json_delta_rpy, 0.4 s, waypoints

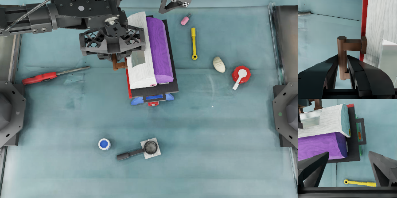R 253 -29 222, -21 49 -85, 97 2 -23, 60. L 133 95 146, 1 7 -100, 14 -99 -6, 10. Camera -155 2 783, 26 0 -97, 1 -100 0

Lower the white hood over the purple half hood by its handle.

{"right": {"position": {"x": -0.1, "y": -0.1, "z": -0.2}, "rotation": {"roll": -0.1, "pitch": 0.0, "yaw": 0.1}, "grip": 0.92}, "left": {"position": {"x": -4.9, "y": -1.6, "z": 0.8}, "rotation": {"roll": -0.3, "pitch": 0.2, "yaw": 0.0}, "grip": 0.00}}
